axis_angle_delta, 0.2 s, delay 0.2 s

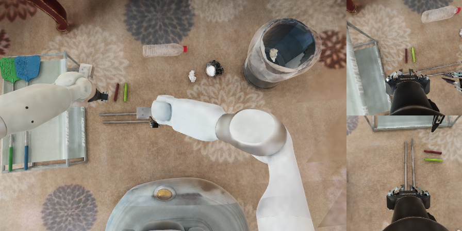R 436 55 53, 1 25 -97, 100 -2 0, 20. L 530 250 130, 11 -2 -99, -17 -98 0, 24. Camera 309 -32 1063, 14 -2 -99, -4 -100 1

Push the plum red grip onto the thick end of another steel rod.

right position: -0.1 -0.1 0.0; rotation: -0.27 0.61 -0.75 0.2; gripper: 2.0
left position: 0.8 -1.1 -6.8; rotation: 0.37 0.64 -0.67 0.5; gripper: 2.5
